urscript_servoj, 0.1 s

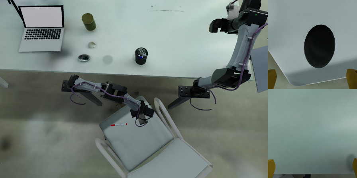R joints -14 78 98 -84 -7 -12, 277 -449 314, 46 1 -89, 0 -100 -1, 93. L joints -106 159 102 -30 0 53, -132 -44 -192, -2 -5 -100, -34 94 -4, 85. Camera -273 -3 1028, 26 1 -97, 5 -100 0
servoj([-0.2414, 1.3634, 1.7154, -1.4580, -0.1166, -0.2074]) # right
rq_move(0) # right
servoj([-1.8573, 2.7800, 1.7845, -0.5197, 0.0009, 0.9332]) # left
rq_move(22) # left

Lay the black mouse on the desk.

servoj([-1.8633, 2.8051, 1.8091, -0.5809, -0.0006, 0.9445]) # left
rq_move(26) # left
